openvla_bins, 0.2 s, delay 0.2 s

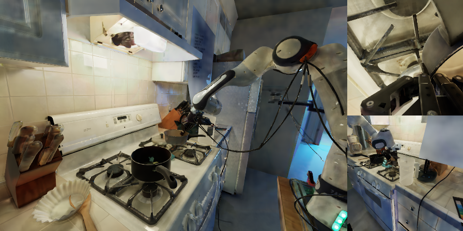R 61 124 954, -49 81 31, -63 -9 -77, 5. Camera 413, 6 -98 -20

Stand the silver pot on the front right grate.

136 144 134 129 131 128 0
